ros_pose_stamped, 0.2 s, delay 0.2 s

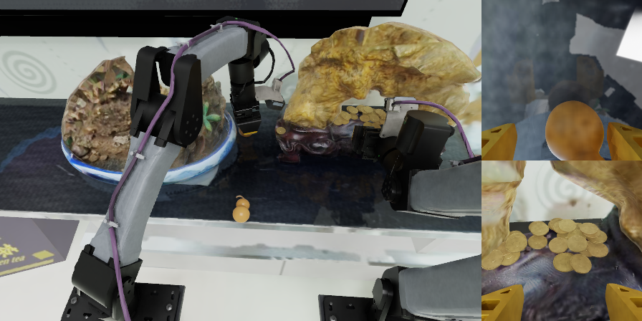R 366 -269 99, 93 -7 -36, -7 -100 1, 54. L 447 28 35, -4 -8 -100, -97 -25 6, 58. Camera -84 -4 546, 62 6 -78, 7 -100 -3
right_pose: {position: {x: 0.3658, y: -0.2692, z: 0.0991}, orientation: {x: 0.826, y: -0.024, z: 0.563, w: 0.024}}
right_gripper: {position: 0.0545}
left_pose: {position: {x: 0.4467, y: 0.0281, z: 0.0349}, orientation: {x: 0.789, y: -0.612, z: 0.010, w: 0.044}}
left_gripper: {position: 0.0584}

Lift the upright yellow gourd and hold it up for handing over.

right_pose: {position: {x: 0.3103, y: -0.2532, z: 0.1042}, orientation: {x: 0.867, y: 0.021, z: 0.497, w: -0.015}}
right_gripper: {position: 0.0555}
left_pose: {position: {x: 0.4382, y: 0.0294, z: 0.0266}, orientation: {x: 0.790, y: -0.611, z: -0.011, w: 0.052}}
left_gripper: {position: 0.0577}
